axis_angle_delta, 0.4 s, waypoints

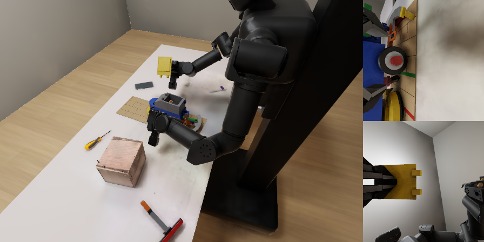R 420 -106 325, 3 77 64, -99 -6 11, 12. L 336 75 72, -12 -69 -71, 99 -14 -3, 92. Camera 57 743 851, 21 -65 -73, -95 -31 0

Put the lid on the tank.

right position: -2.7 3.6 -0.4; rotation: -0.63 -0.60 0.49 26.0; gripper: 0.0
left position: -0.1 0.0 0.0; gripper: 9.2
